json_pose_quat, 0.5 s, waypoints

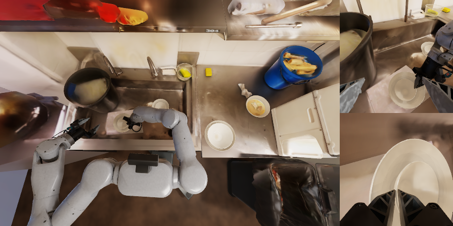R 307 262 68, -15 57 -81, 25 81 53, 2. L 254 393 332, 74 -33 -58, -41 -91 0, 83. Camera 89 -96 1140, 30 2 -95, 6 -100 0
{"right": {"position": [0.307, 0.262, 0.068], "rotation": [0.109, -0.098, -0.946, -0.290], "gripper": 0.002}, "left": {"position": [0.254, 0.393, 0.332], "rotation": [0.096, 0.870, -0.189, 0.446], "gripper": 0.083}}

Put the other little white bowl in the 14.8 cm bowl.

{"right": {"position": [0.307, 0.263, 0.142], "rotation": [0.109, -0.099, -0.945, -0.292], "gripper": 0.000}}
